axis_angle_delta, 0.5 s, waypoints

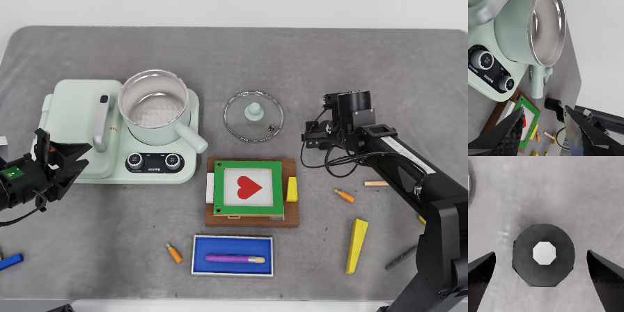R 457 -236 67, 55 5 -83, 10 -99 1, 78. L 298 267 242, 67 -55 -50, 39 -31 87, 32. Camera 8 12 849, 44 -2 -90, 1 -100 3

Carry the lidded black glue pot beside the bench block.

right position: 0.8 -0.1 -1.4; rotation: -0.31 0.27 -0.91 0.2; gripper: 7.9
left rotation: 0.79 0.41 0.45 0.1
